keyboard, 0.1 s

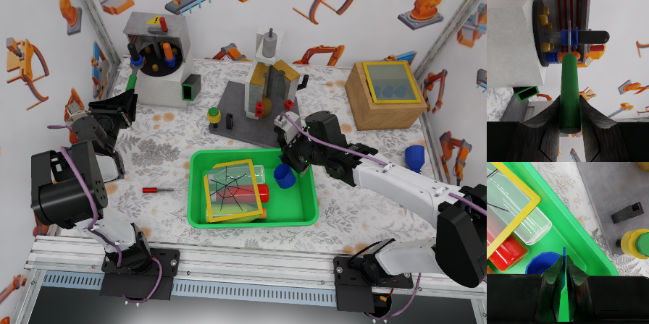R 121 734 407, -59 66 48, 62 -1 78, 3. L -312 650 561, 5 -4 100, 0 -100 -4, 20. Camera 850, 1 88 47, 100 -1 0

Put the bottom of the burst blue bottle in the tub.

R> r1 x3 L> x16
